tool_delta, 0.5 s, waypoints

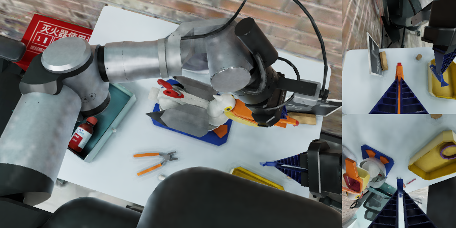R 266 710 62, -57 79 23, 8 33 -94, 10. L 271 661 172, 66 71 -22, -32 0 -95, 6. Camera 872, 0 97 26, 100 0 0

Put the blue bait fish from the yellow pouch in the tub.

R498565544499507461490 L482501528500501500518
